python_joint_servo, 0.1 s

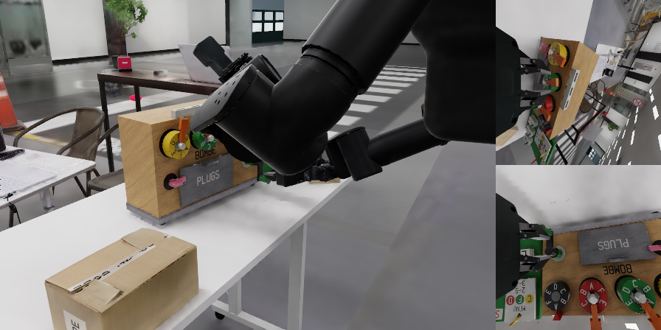R joints -3 -13 40 -78 54 38 -23, 480 -169 96, 97 -13 -19, 18 -11 98, 35. L joints -26 39 -49 -116 82 12 50, 499 53 288, 81 -31 -51, -9 -91 41, 34. Camera -128 780 500, 55 -76 -33, -81 -58 0
right.servo_j([-0.047, -0.231, 0.706, -1.353, 0.934, 0.661, -0.395])
right.gripper.move(0.035)
left.servo_j([-0.453, 0.685, -0.861, -2.031, 1.434, 0.214, 0.872])
left.gripper.move(0.034)

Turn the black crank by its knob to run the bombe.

right.servo_j([-0.012, -0.218, 0.639, -1.376, 0.822, 0.561, -0.449])
right.gripper.move(0.036)
left.gripper.move(0.035)
